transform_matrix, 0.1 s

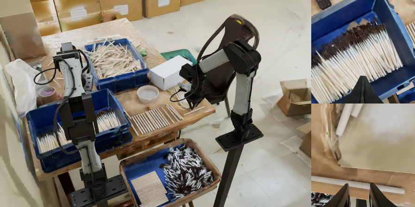R 273 -249 32, 6 1 -100, 29 -96 1, 26. L 314 268 271, 37 -17 -91, -43 -90 0, 0. Camera -587 363 981, 68 -31 -67, -42 -91 0
right matrix: 0.955 0.291 0.065 0.273 0.290 -0.957 0.011 -0.249 0.065 0.008 -0.998 0.032; gripper: 0.026
left matrix: 0.827 -0.428 0.365 0.314 -0.391 -0.904 -0.173 0.268 0.404 0.000 -0.915 0.271; gripper: 0.000

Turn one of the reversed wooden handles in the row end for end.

right matrix: 0.631 0.773 0.072 0.270 0.774 -0.633 0.009 -0.249 0.052 0.050 -0.997 0.035
left matrix: 0.828 -0.427 0.364 0.314 -0.390 -0.904 -0.173 0.268 0.403 0.001 -0.915 0.271
